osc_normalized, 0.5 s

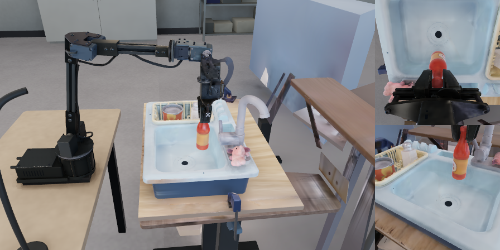R 345 -45 171, 0 0 -100, -3 100 0, 16. Camera 256 -690 530, 6 86 -51, 100 -7 0

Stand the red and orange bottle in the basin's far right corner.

[-0.002, -0.277, -0.109, -0.001, -0.005, 0.013, 1.00]
